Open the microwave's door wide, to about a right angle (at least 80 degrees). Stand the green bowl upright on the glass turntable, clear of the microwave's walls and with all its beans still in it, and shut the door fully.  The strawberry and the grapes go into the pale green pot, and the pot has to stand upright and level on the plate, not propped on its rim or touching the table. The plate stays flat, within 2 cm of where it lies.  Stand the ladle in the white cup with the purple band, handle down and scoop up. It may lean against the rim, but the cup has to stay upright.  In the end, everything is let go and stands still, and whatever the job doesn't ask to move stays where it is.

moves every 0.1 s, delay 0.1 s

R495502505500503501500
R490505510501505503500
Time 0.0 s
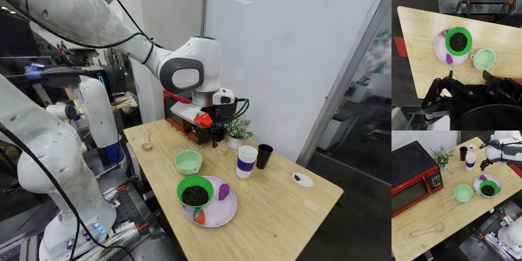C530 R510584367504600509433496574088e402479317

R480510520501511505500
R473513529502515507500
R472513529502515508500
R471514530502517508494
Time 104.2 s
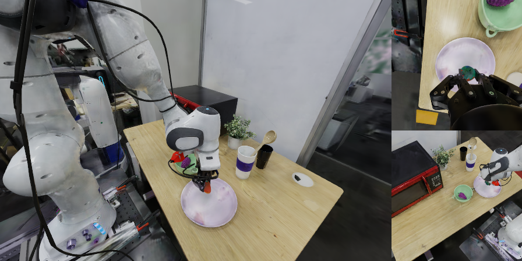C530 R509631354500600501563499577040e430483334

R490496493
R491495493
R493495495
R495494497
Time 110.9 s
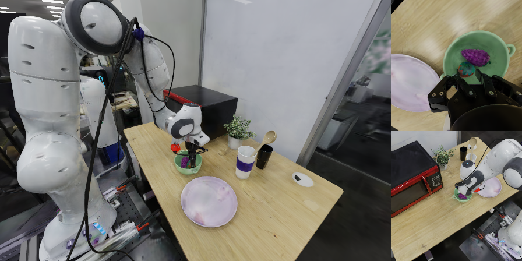C530 R495645401500600500498500600052e439491353

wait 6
R499491499
R499483499
R499462499
R498444497
R498446503498505500500
R498454510497510500500
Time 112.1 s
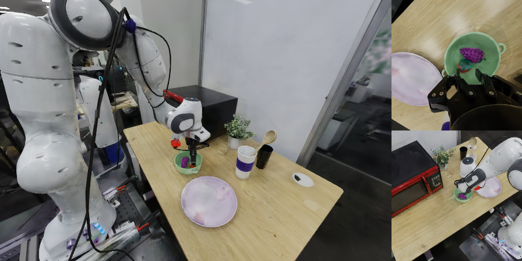C530 R496637402500600501498499600052e435488350

R498475519496517501494
R500494527495522502494
R502506533494525502492
R505513536493527502500
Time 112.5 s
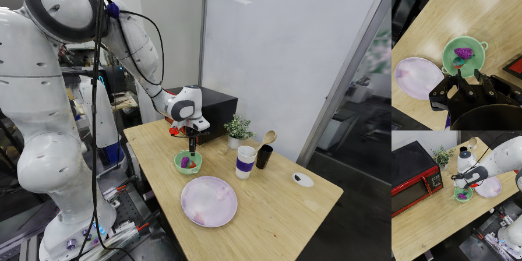C530 R496627407499600500512500599045e430485347

R508518535492526502494
R510520534492525501500
R510524525492520501493
R510528518493516500500
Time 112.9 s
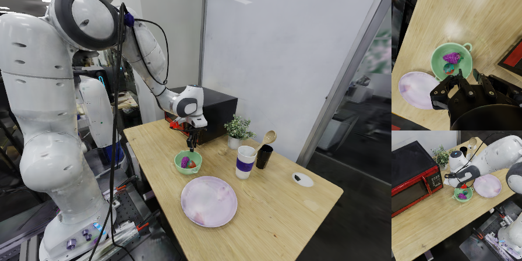C530 R495630417496600497536504593039e434489354

R509533508494511499495
R508536502495507499500
R507532499495504498500
R507528500496503497500
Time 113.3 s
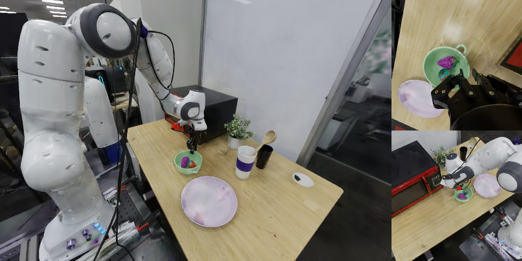C530 R495638420493600494544508589033e439494359

R507519501497502497500
R507512503498502497500
R507507503498502497493
R507505502498502497493
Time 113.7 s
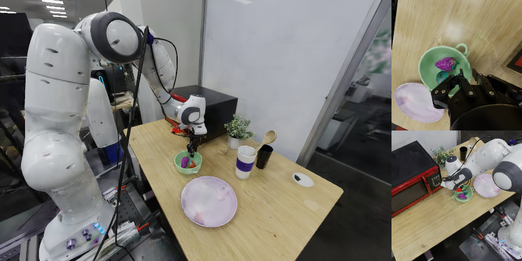C530 R495643419493600493545509589032e442496361

R507505502498502497487
R506505501498502497493
R505506501498502497476
R503505501498501498481
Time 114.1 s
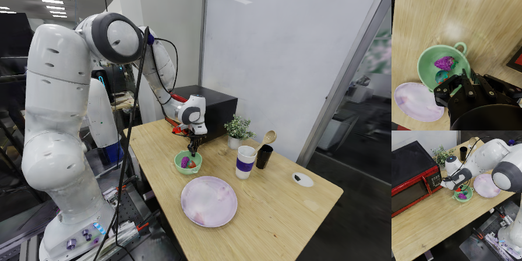C530 R497643420494600493546509589017e442497362

R502503501499500499484
R501502501500500500493
R501500500500500500493
R501500500500500500493
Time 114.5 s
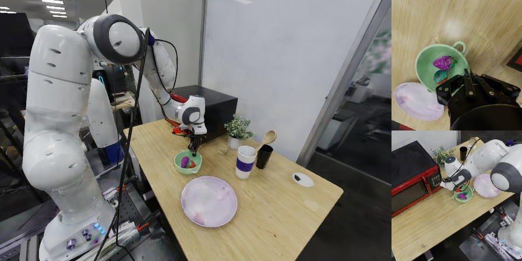C530 R497644420495600492546510588007e442497363

R501494500
R501489500
R500474499
R499461498
R497456496
R495455494
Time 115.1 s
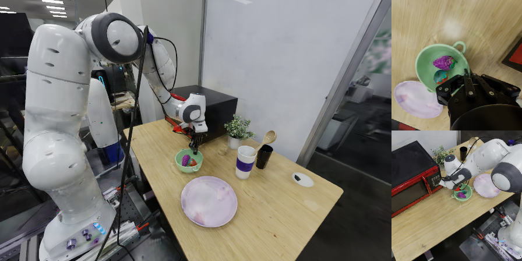C530 R499640421496600493546508588007e441496362

R493466493
R492477492
R491487492
R490491492
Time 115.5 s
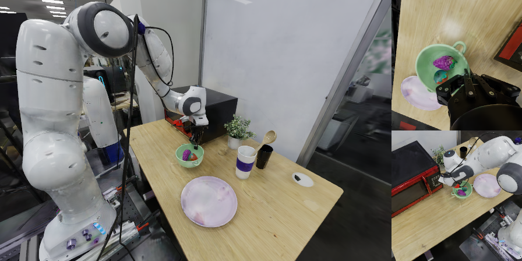C530 R500632422497600493546508588007e438493359

R490492492
R490492492
R492492493
R493493495
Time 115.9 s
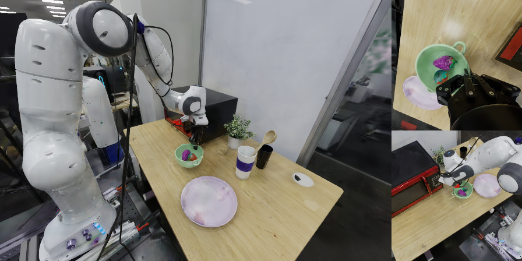C530 R499631421496600491546509588007e437493358

R495495497
R496498499
R498500500
R499501501
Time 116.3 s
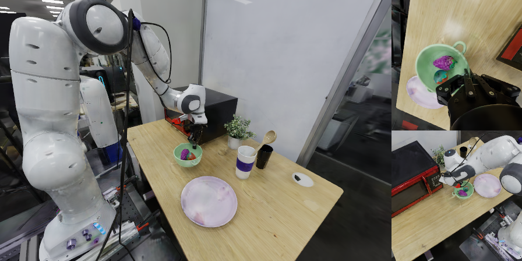C530 R497630419496600491547510588007e436491357

R500502502
R501502502
R501501502
R501501501
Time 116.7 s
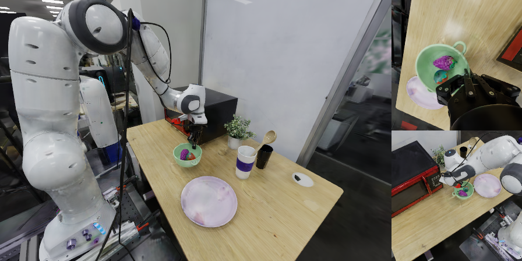C530 R497630419495600491546510588006e436491357

R502501501
R502501501
R502501501
R502501501
R505501493
R508501484500498500493
R513501471500496500493
R516501460500495500493
